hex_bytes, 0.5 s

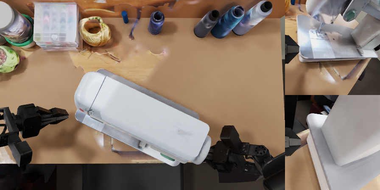R 205 803 -145, -74 67 -3, 44 52 73, 0. L -217 747 -15, 76 62 17, -31 59 -75, 0. Camera 854, 4 100 6, 100 -4 0

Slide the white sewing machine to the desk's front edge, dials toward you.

7586748518058DEB36FFF61262589581287EACAFFF
